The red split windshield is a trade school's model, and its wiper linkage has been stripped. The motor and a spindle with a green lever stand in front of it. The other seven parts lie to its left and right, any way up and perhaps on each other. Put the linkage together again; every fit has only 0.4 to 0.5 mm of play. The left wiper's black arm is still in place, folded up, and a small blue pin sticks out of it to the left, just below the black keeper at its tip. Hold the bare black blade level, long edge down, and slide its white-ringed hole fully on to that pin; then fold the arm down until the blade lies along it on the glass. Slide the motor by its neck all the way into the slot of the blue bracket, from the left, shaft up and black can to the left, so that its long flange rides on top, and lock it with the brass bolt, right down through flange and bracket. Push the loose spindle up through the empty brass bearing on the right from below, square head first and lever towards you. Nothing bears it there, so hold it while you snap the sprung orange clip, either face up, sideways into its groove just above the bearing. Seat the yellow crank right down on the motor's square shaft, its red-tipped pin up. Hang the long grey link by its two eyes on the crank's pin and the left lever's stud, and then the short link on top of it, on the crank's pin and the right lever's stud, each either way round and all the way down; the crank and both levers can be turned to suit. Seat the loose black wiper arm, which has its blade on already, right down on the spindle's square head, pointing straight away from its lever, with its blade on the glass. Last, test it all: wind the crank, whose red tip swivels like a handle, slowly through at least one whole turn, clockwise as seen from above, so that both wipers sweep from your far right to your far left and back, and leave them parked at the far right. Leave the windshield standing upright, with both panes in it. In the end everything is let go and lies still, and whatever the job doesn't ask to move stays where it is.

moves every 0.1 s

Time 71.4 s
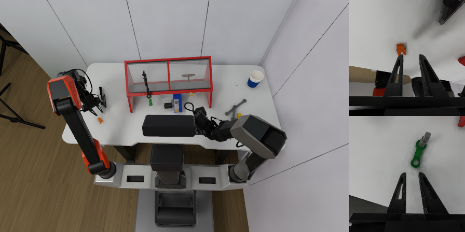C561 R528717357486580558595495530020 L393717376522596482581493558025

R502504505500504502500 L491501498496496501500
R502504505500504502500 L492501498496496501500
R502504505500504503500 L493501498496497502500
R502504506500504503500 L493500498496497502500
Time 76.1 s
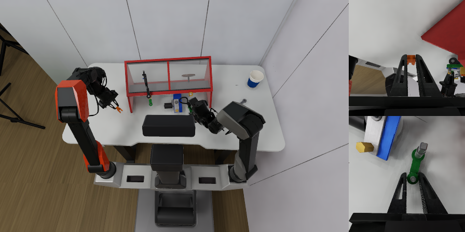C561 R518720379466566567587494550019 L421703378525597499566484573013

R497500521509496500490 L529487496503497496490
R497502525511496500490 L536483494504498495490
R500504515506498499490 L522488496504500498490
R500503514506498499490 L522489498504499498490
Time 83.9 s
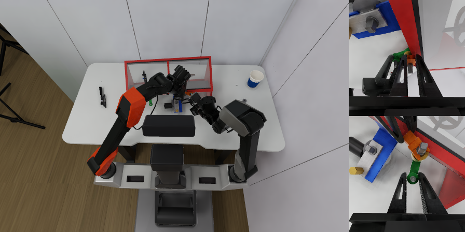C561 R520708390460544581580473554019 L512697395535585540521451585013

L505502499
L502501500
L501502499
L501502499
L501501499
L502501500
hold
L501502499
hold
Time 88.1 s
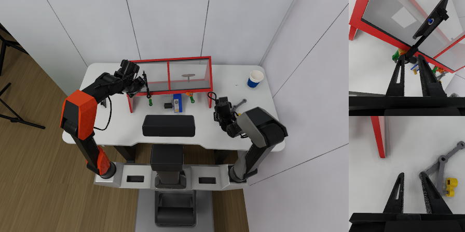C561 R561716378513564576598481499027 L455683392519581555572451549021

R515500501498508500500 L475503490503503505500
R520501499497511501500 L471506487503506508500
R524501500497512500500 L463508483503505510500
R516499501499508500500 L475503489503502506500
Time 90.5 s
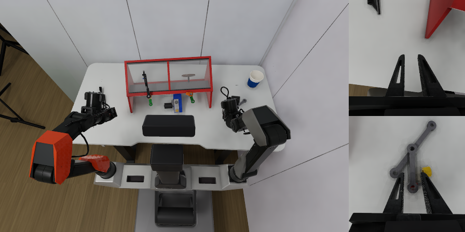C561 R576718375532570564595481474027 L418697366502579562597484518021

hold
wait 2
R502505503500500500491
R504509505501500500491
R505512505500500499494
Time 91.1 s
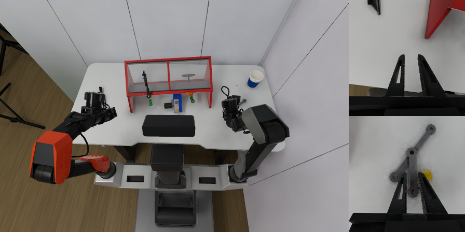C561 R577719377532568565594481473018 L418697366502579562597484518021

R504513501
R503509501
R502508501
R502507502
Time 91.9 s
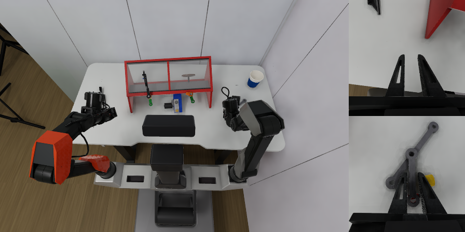C561 R578723379533569565594480473017 L418697366502579562597484518021

R500502499
R500502499
R500502499
R500502499
hold
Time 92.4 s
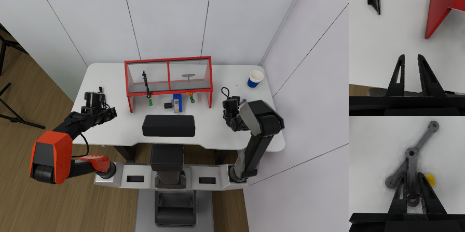C561 R578723379533569564594480473017 L418697366502579562597484518021

R500501500501499500483
R500500500501499500483
R500501499500500500491
R500501499500500500491
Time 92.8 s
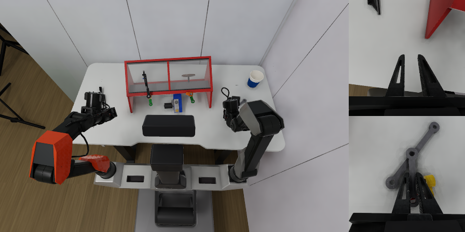C561 R578723379532568566595481474010 L418697366502579562597484518021

R500500500500500500491
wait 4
R500488502
R499476505501500501491
R496479521502501504491
R493486537504501507491
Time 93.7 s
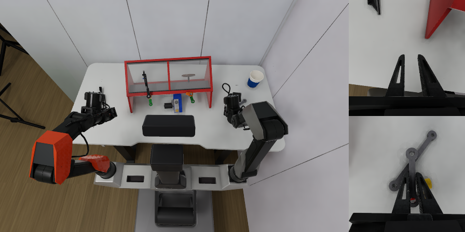C561 R577718383530570565595483474010 L418697366502579562597484518021

R494496535503500506491
R496500533502500505491
R496501535502501506491
R496500535502501506491
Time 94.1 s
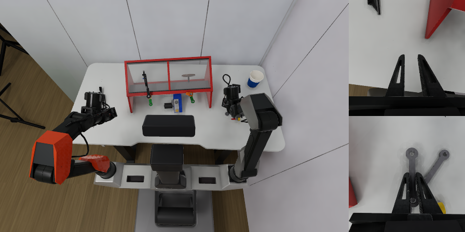C561 R576718394525570566596490473010 L418697366502579562597484518021

R498499522502500503491
R499499518502500503491
R499500518502500503491
R500499519502501503491
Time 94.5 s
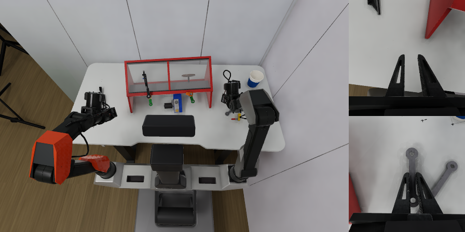C561 R575719402522571567596495473010 L418697366502579562597484518021

R499500515502501503491
R499499513
R499499511
R499498511501500502491
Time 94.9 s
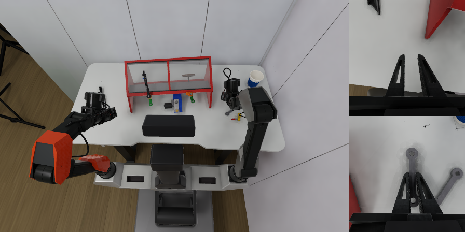C561 R575720406521571567596498473010 L418697366502579562597484518021

R499498511
R500498511502500502491
R500498508
R500498505
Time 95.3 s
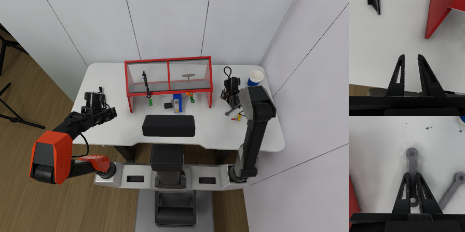C561 R575721408520571567596499473010 L418697366502579562597484518021

R500496504
R499496504
R499496503
R499497503
R500497502
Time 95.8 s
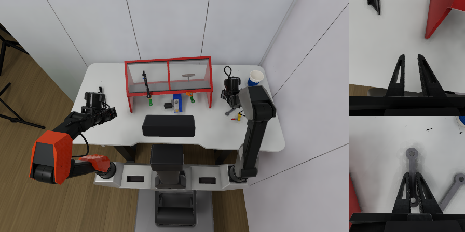C561 R575721409519571568596500473010 L418697366502579562597484518021

R500498502
hold
hold
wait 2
R500504500
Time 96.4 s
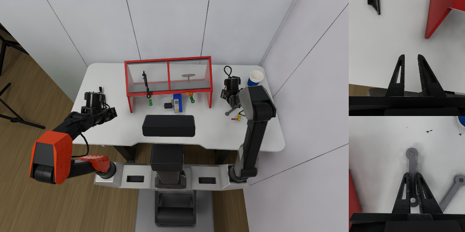C561 R575720410519570568596500473010 L418697366502579562597484518021

R499507500501500500491
R499510499501499499491
R499513496
R499510496
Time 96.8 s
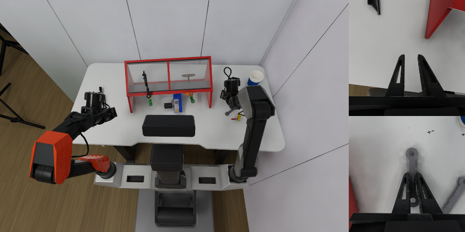C561 R575722410519569570596501473010 L418697366502579562597484518021

R499510497500500499491
R500509498
R500509496
R499506496
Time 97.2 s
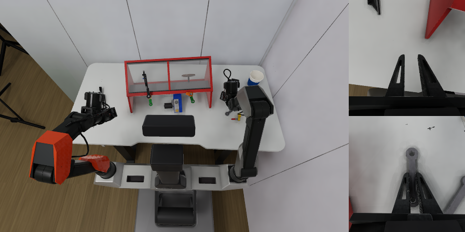C561 R575725410520568571596501473010 L418697366502579562597484518021

R499503498
R499502498
R499502498
R499502498
R499502498
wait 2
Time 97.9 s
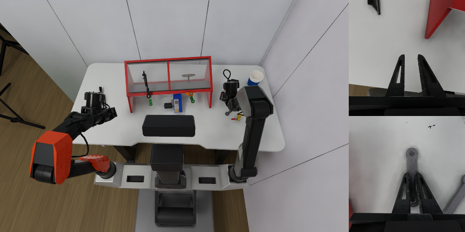C561 R575725410520568570596500473010 L418697366502579562597484518021

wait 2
R500500500500500500514
R500500500500500500511
R500500500500500500508
hold
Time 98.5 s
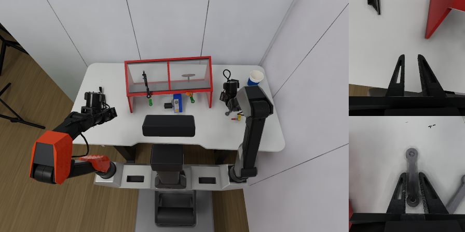C561 R575725409520568570596500473021 L418697366502579562597484518021

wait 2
R497489487499502501500
R494478474499504502500
R492478471501510503500
R494487475501516503500
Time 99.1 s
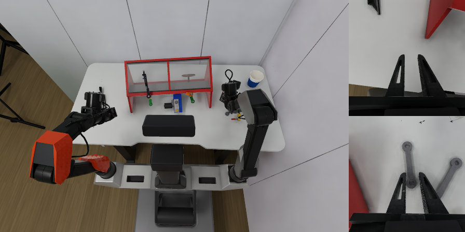C561 R574719401526568568592503461021 L418697366502579562597484518021

R494496475500517503500
R495495476501517502500
R496493476503517502500
R496493477503517502500
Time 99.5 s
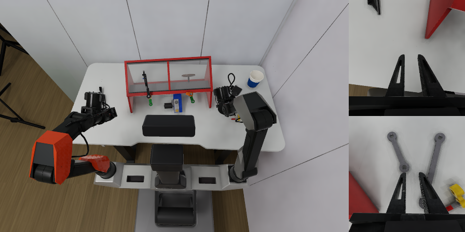C561 R573718391542568560578507438021 L418697366502579562597484518021

R499495475503517502500
R501495475503517501500
R503496475503518501500
R503497475503518501500
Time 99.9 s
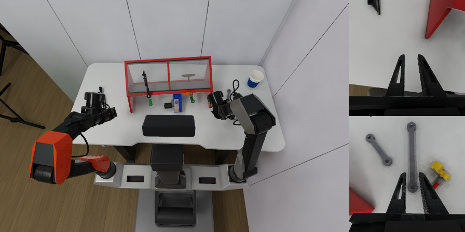C561 R574717380556566550558512419021 L418697366502579562597484518021

R505497476504517501500
R505497477504516500500
R503497486502510499500
R501498490502510499500
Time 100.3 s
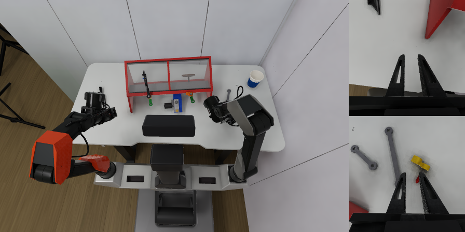C561 R576716372565564541540516410021 L418697366502579562597484518021

R503498489505514500500
R502499492502509499500
R500501496503511499500
R499502496505516499500
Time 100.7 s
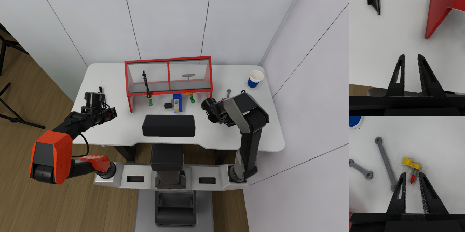C561 R577716369573561532522522405021 L418697366502579562597484518021

R497506499503515498500
R496507502503513498500
R497506503503511498500
R497506502503511497500
